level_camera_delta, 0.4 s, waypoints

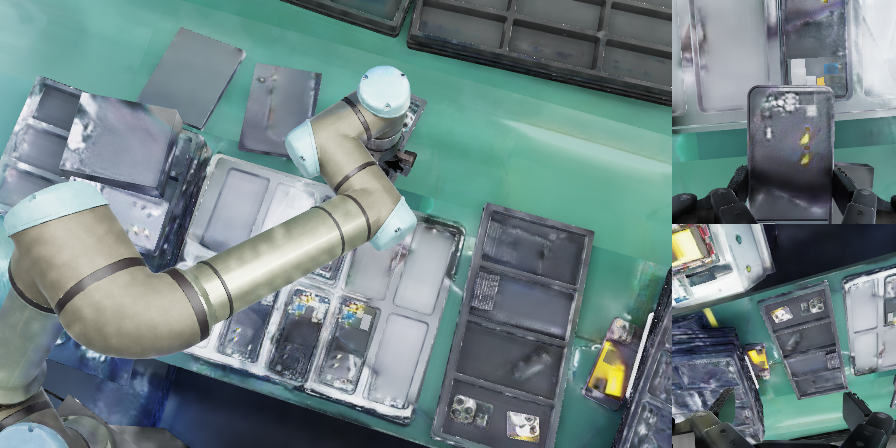R 249 961 -79, 27 88 38, -83 1 56, 88. L 68 1309 476, -1 100 0, -92 -1 38, 69. Camera 1383, 0 96 27, 100 0 0

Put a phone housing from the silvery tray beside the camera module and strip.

L492521606500506499498
